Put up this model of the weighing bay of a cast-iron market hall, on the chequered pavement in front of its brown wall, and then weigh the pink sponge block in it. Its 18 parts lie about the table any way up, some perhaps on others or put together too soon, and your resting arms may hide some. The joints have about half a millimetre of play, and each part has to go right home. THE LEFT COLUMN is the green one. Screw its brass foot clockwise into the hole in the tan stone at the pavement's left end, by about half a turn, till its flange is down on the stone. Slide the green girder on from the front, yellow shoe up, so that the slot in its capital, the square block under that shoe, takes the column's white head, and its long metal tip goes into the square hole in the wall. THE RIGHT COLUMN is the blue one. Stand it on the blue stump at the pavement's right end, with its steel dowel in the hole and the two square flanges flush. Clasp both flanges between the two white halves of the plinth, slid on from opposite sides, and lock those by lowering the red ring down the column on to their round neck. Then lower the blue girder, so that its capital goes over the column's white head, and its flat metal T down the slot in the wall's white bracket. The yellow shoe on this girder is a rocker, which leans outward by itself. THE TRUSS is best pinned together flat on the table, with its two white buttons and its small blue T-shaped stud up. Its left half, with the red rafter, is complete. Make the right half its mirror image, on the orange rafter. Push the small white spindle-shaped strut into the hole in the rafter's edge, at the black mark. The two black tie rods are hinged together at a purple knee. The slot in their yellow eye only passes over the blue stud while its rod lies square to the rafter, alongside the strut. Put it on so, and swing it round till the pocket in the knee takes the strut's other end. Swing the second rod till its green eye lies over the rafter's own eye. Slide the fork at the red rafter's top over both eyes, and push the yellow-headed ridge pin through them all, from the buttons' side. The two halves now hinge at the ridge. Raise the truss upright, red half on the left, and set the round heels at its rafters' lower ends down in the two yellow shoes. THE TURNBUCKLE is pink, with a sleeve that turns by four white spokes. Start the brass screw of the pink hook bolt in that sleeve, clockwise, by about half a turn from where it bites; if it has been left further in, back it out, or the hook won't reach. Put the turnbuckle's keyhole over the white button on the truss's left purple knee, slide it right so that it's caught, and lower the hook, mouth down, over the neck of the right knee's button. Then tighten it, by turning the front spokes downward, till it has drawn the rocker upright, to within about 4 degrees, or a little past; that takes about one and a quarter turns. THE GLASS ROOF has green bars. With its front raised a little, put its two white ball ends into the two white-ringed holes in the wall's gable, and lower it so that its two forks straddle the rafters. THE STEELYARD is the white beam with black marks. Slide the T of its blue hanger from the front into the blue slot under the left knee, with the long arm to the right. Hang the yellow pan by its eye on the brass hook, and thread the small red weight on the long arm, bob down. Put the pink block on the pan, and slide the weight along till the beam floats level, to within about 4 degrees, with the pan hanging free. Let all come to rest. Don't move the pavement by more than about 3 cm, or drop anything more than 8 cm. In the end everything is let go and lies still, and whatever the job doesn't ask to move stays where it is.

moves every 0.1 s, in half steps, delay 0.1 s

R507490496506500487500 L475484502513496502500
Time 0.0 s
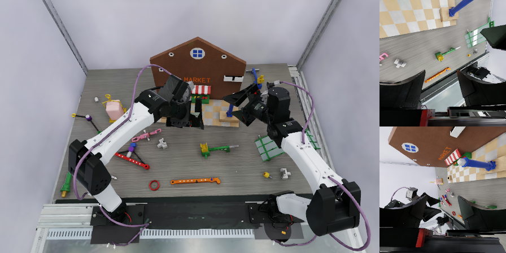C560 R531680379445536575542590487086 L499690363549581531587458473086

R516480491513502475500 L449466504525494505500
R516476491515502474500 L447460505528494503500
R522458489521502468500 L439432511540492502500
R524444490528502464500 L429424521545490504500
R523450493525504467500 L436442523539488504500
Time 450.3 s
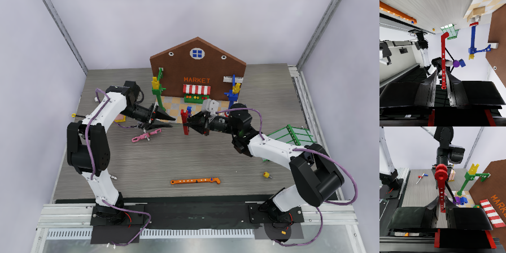C560 R490684364403499523523490597011 L480689366586549485524488596023

L497500503
hold
L484500497514502506500
L471498495530504509500
L458498493542506514500
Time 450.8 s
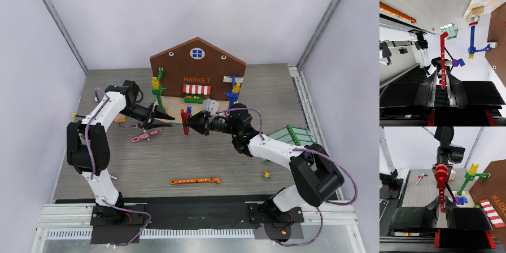C560 R490684364403499523523490597011 L479689366586549486524486596023

L451496486552508517500
L450496480557510521500
L451500478556512524500
L450506480557512526500
L448510483555512527500
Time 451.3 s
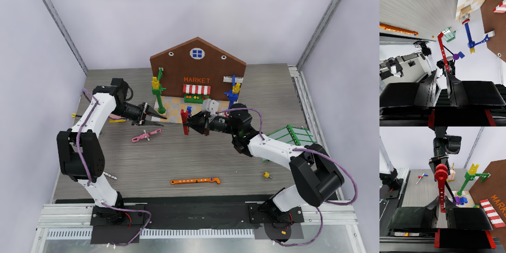C560 R490684364403499523523490597011 L471686366583556497528462588023

L446512484553512529500
L447510486554512531500
L447510486555512533500
L445512486555512535500
L444512489553512535500
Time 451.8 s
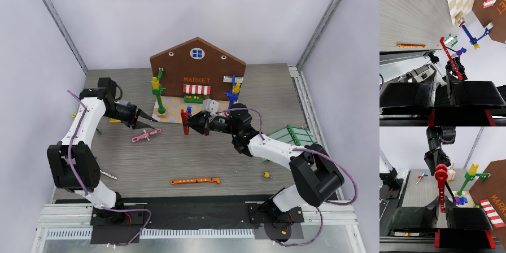C560 R490684364403499523523490597011 L463685363576564510538443572023

L443512493554510537500
L442512496552510538500
L442512496553510540500
L440510496551510542500
L438510497551510542500
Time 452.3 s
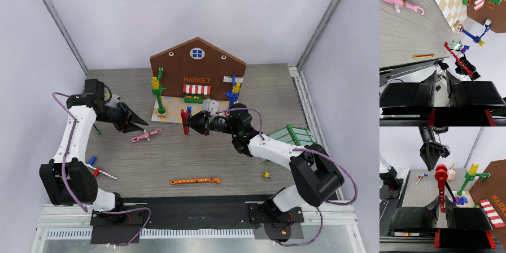C560 R490684364403499523523490597011 L454684360567570525552432552023

L439510499550510545500
L437510499548510545500
L435508502547510548500
L434508502547508548500
L432508505546508550500
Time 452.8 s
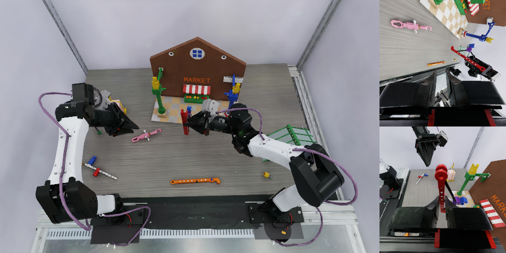C560 R490684364403499523523490597011 L445684358555574539568433531023

L432506505544506551500
L430504506544506553500
L429504508542506554500
L427502507541504556500
L425500509539504557500
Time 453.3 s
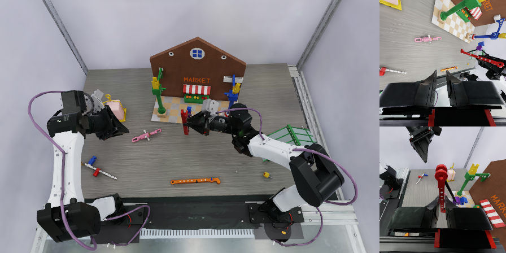C560 R490684364403499523523490597011 L436683355540574553583446513023

L423498510538502559500
L423498510536500560500
L426496511534498559500
L430496512530498553500
L433494515526496548500
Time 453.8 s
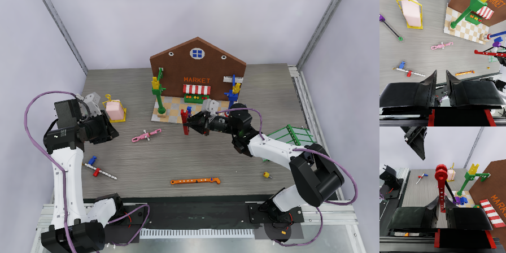C560 R490684364403499523523490597011 L427683353523572565595469501023

L447494517520494536500
L451494518519494532500
L455494517518494530500
L454494515518492530500
L456490514518492530500
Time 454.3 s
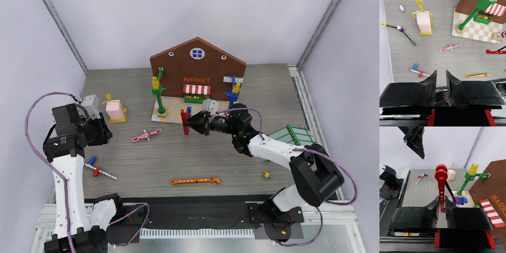C560 R490684364403499523523490597011 L421683353513570570599484497023

L454488515518492530500
L459490515517492526500
L463492516513492521500
L470492518512492517500
L475490519511492513500
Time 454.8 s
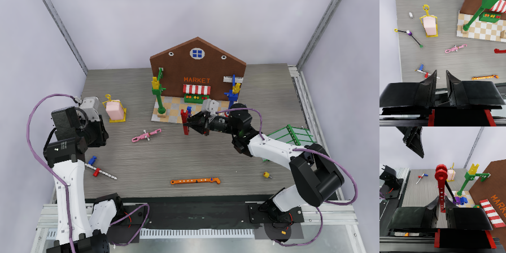C560 R490684364403499523523490597011 L418683352507568573600493496023

L476492518511492513500
L478492517512492511500
L478492517512492511500
L478492517512492511500
L478490517512492511500
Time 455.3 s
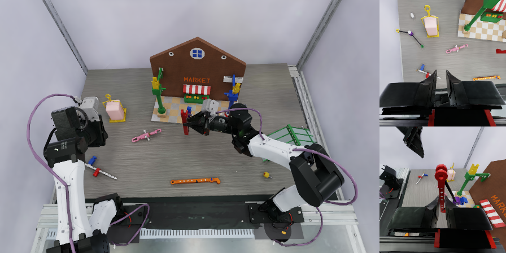C560 R490684364403499523523490597011 L418683353506568573600494497023

L478490517510492511500
L480490515510492511500
L480490515510494511500
L480490517509494510500
L480490517511494509500
L482490516511494509500
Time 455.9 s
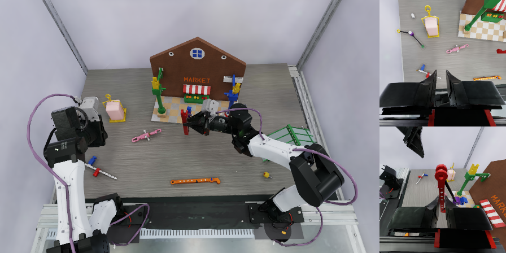C560 R490684364403499523523490597011 L417683353506568573600495497023

L482490516511494509500
L482490516511494509500
L482490516511494509500
L482490516511494509500
L482490516511494509500
R497506499485502499490 L482490516511494509500
R492514496469502495490 L483490514509494508500
R490522495456504493490 L485492513506494506500
R488524495447506492490 L490494509504496505500
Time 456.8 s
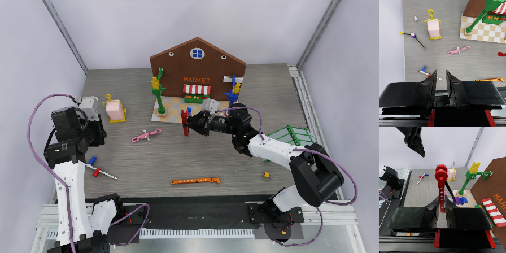C560 R489685363403501522522495597011 L416682354503566575600497498023

R489528497444510489490 L494496506
R489534499439514488490 L496498506
R489538499439516486490 L497498505
R489542499439516486490 L497498505
R490544501438516484490 L497498505
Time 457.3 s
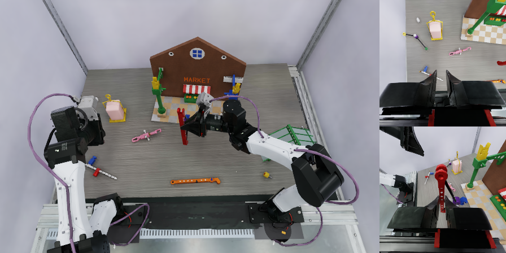C560 R487687361404511524526522594011 L415682354501566575600499499023

R490548501436518483490 L499498504
R488554502435518481490 L499498504
R489558497435520481490 L497498505
R490558495437520480490 L499498504
R492556494437522480490 L499498504
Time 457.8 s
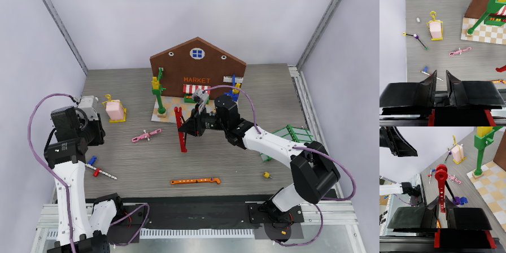C560 R485691361407526526536547581011 L415682354501566575600499499023

R490554495439522480490 L499498504
R490552495439524480490 L499498504
R492554494438524478490 L499498504
R493556492440524477490 L499498504
R493556492440526477490
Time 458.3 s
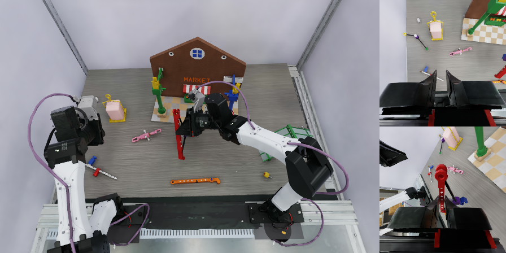C560 R482696360413542527549565558011 L415682354501565576600499500023

R494556489441528475490
R494556487441528475490
R494554487443530474490
R496556487445530472490
R498556486445532472490
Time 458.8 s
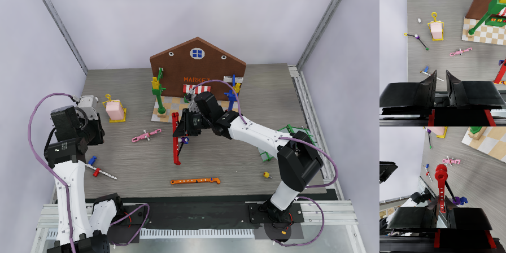C560 R480701359422557524562572531011 L415682355500565576600500500023

R500558485446534469490
R501558485446534469490
R501560483447536467490
R503560482449536466490
R504560480450538463490
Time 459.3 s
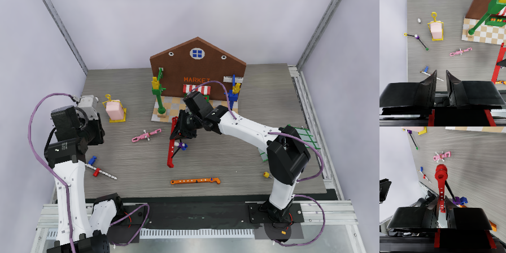C560 R477706358434572520574567502011 L415682355500565576600500500023

R506560479452538463490
R508560479454540460490
R510560478456540460490
R511562475457542457490
R515564474458542455490
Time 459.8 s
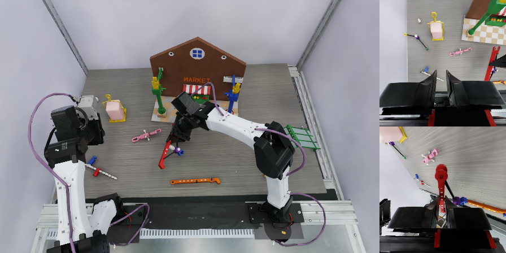C560 R473711357449584515580554473011 L415682355500565576600500500023

R517564474459542452490
R519564473461542452490
R522564472464544448490
R526564471466544448490
R530564469470544445490
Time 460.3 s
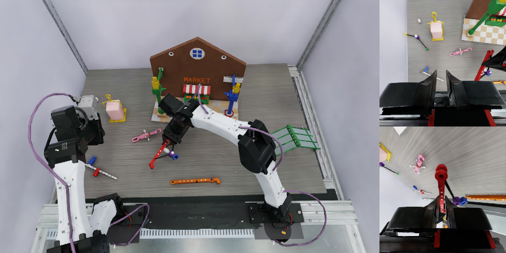C560 R469717356467594510579533449011 L415682355500565576600500500023

R532566469471546442490
R536572469476542445490
R543574469477536449490
R551568469481526456490
R550560473484518463490
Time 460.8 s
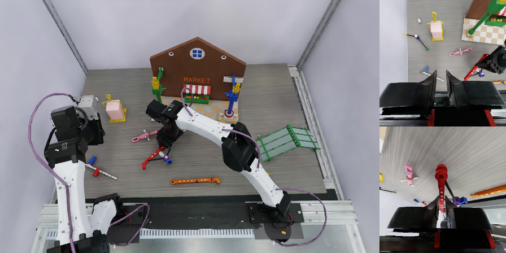C560 R465724354486599505571514431011 L415682355500565576600500500023

R546552479488512470490
R542548480490508474490
R540546481490506476490
R539552479490504476490
R539556479490504476490
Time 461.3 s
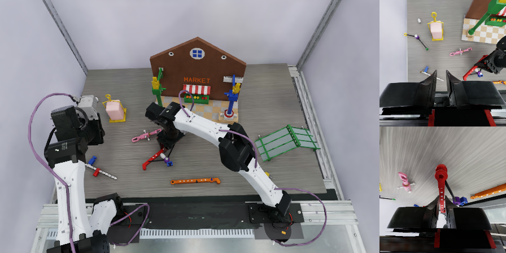C560 R466727354491599504567510427011 L415682355500565576600500500023

R539562479490504476490
R539562477488502476490
R539556477488502476490
R539550477489502478490
R539546477489502478490
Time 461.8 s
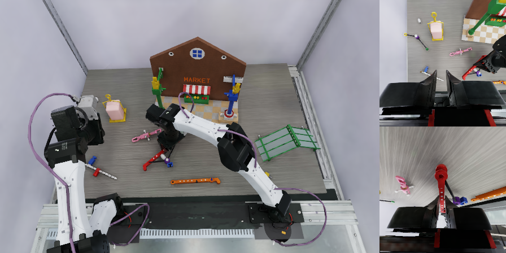C560 R467730354491600504567509426011 L415682355500565576600500500023

R539542477489502478490
R537538478491502478490
R537538478491502478490
R537538478491502478490
R538538480491502478490
R539538479489502478490
R538534480489502480490
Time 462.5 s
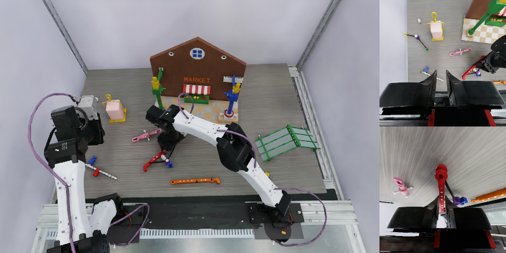C560 R467731354492600504567508426011 L415682355500565576600500500023

R538528480489502480490
R536526480490502482490
R536526480490502482490
R536526480490502482490
R536526480490502482490
R536526480490502482490
R534524481492502482490
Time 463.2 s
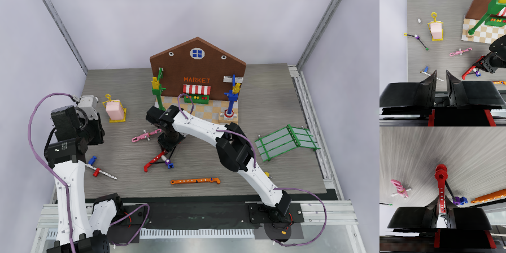C560 R467732354494600503567507426011 L415682355500565576600500500023

R527518485493502485490
R518512490495500491490
R511506494
R507504496
R505502496
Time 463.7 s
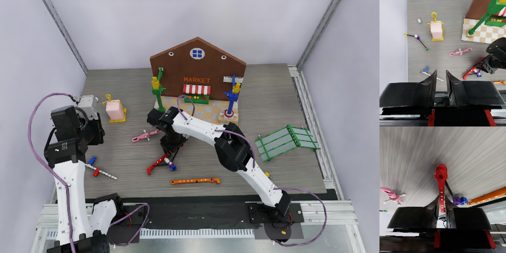C560 R470735352499600501567501426011 L415682355500565576600500500023

R505502496
R505502496
R505502496
R505502496
R505502496
R505502496
R505502496
R505502496
R504500499
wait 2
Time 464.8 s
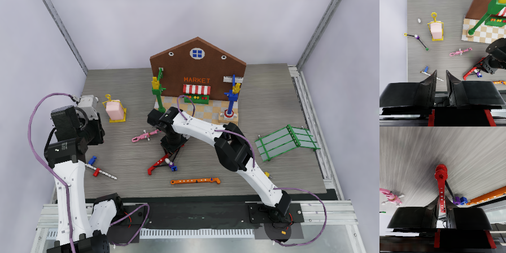C560 R471735352500600500567500426011 L415682355500565576600500500023

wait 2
R500502500
R500508500
R498512501
R499516503
R499518503
R499520503
R497516503
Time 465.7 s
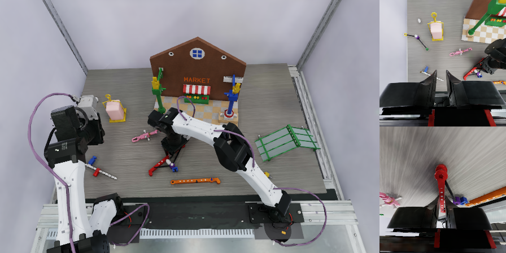C560 R472737351502600499567498426011 L415682355500565576600500500023

R493510504
R493506504
R494506506
R494506506
R494506506
R493506504
R493506504
R493506504
R494506506
R494506506
R493504504
R493504504
R493504504
R493504504
R493506504
R493504504
R493504504
R493504504
R493504504
R494504506
R494504506
R493504504
R493504504
R493504504
R493504504
R493504504
R493504504
R500500500
R505496496
R505494496
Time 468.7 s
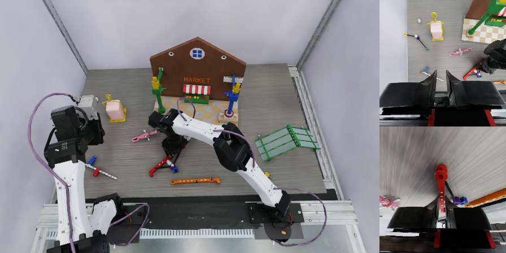C560 R472738351502600499567498426011 L415682355500565576600500500023

R505496496
R505496496
R505496496
R505496496
R505496496
R505496496
R505496496
R505496496
R505496496
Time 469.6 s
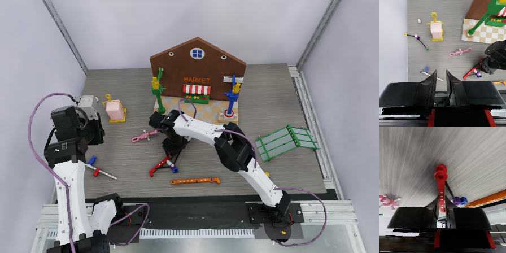C560 R472738351500600500567500426011 L415682355500565576600500500023

R505496496
R505496496
R506496498
R506496498
R505496496
R505496496
R505496496
R508496498
R508496498
R505496496
R505496496
R504496494
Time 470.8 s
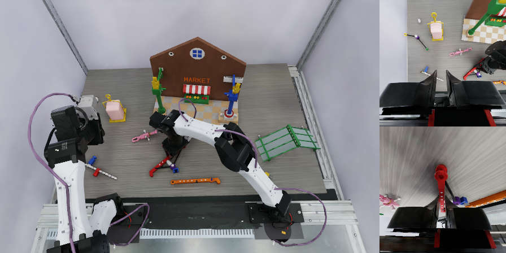C560 R472738351500600500567500426011 L415682355500565576600500500023

R505496496
R505496496
R505496496
R505496496
R505496496
R505496496
R503496497
R503496497
R504496499
R504496499
R503496497
R503496497
R503496497
R504496499
R504496499
R502498499500500500514
R500500500500500500510
R500500500500500500509
R494494502
R495494504
R495494504
R495494504
R495494504
R495494504
R495494504
R495494504
R495494504
R495494504
R495494504
R495494504
R495494504
R495494504
R495466504501502502519
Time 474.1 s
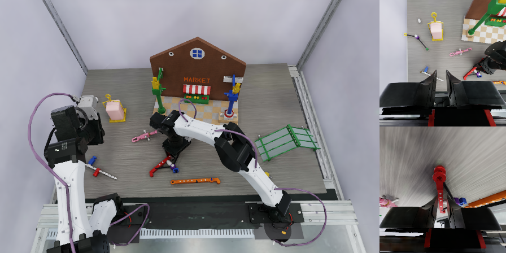C560 R473739350501600500567499426021 L415682355500565576600500500023

R497438503501502502519
R499418498501490502514
R508414491501478502500
R519432481500464500500
R526446477499454498500
